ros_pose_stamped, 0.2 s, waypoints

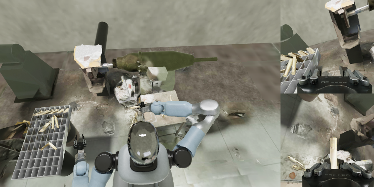R 495 28 165, 45 52 -72, 78 15 60, 17. L 259 502 160, 89 32 -33, 19 -91 -36, 42. Camera -150 13 1352, 55 -2 -83, -5 -100 -1
right_pose: {position: {x: 0.4945, y: 0.0276, z: 0.1647}, orientation: {x: 0.536, y: 0.758, z: 0.369, w: 0.039}}
right_gripper: {position: 0.0170}
left_pose: {position: {x: 0.2586, y: 0.5015, z: 0.1599}, orientation: {x: -0.816, y: 0.022, z: -0.539, w: 0.208}}
left_gripper: {position: 0.0419}

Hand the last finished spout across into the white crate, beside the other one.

right_pose: {position: {x: 0.4632, y: 0.0566, z: 0.1862}, orientation: {x: 0.539, y: 0.719, z: 0.435, w: 0.054}}
right_gripper: {position: 0.0000}
left_pose: {position: {x: 0.2822, y: 0.4443, z: 0.1699}, orientation: {x: -0.804, y: 0.135, z: -0.547, w: 0.189}}
